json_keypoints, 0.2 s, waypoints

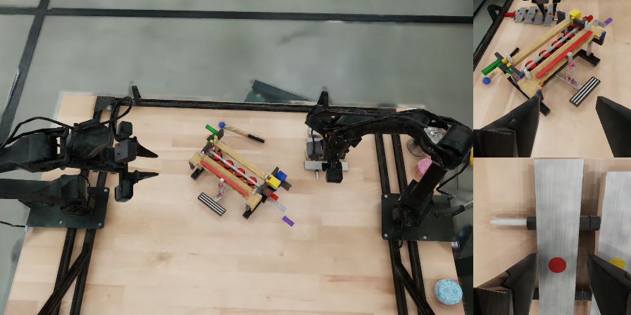R 171 -257 17, -2 1 -100, 100 0 -2, 35. L 47 229 244, 16 -79 -59, -99 -14 -8, 42. Camera -305 29 1070, 42 0 -91, 3 -100 2
{"right": {"points": [173.4, -257.9, 136.9, 143.7, -257.3, 17.4, 199.1, -257.2, 16.5]}, "left": {"points": [28.1, 324.0, 313.9, 16.7, 224.4, 241.1, 77.9, 232.9, 246.2]}}

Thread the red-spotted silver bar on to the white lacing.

{"right": {"points": [171.7, -258.9, 135.9, 137.3, -258.7, 16.7, 200.5, -258.2, 15.2]}, "left": {"points": [28.3, 324.0, 314.1, 16.6, 224.4, 241.3, 78.0, 232.9, 246.3]}}
